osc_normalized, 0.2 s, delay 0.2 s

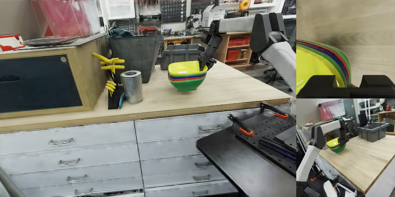R 483 24 108, 19 33 -92, -40 -83 -38, 12. Camera -105 582 387, 82 -32 -47, -40 -91 -8

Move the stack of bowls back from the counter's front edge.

[0.113, -0.011, -0.026, -0.002, 0.001, -0.247, 1.00]
